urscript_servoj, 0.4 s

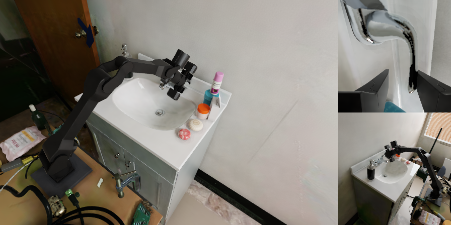R joints -11 136 112 -16 -2 -91, 631 -120 65, 76 -12 -64, 63 -11 77, 29. Camera -51 -436 574, 62 37 -69, 58 -81 9
servoj([-0.1938, 2.3695, 1.9532, -0.2803, -0.0291, -1.5842])
rq_move(168)

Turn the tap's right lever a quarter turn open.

servoj([-0.1931, 2.3016, 1.8369, -0.2376, -0.0428, -1.6073])
rq_move(167)
